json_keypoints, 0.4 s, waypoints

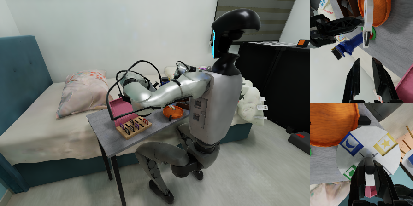R 221 42 209, -5 52 -85, -68 61 41, 15. L 236 128 262, 29 -74 -61, 15 66 -74, 20. Camera -272 501 563, 70 -51 -49, -59 -81 0
{"right": {"points": [226.9, -21.4, 311.3, 233.2, 30.9, 202.1, 209.5, 52.1, 216.4]}, "left": {"points": [201.3, 216.8, 334.9, 238.4, 141.0, 247.3, 232.6, 114.7, 276.7]}}

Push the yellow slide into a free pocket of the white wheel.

{"right": {"points": [229.2, -22.7, 310.2, 231.6, 33.5, 203.7, 218.2, 45.9, 211.8]}, "left": {"points": [196.5, 211.8, 327.8, 234.6, 136.0, 240.6, 228.9, 109.8, 270.0]}}
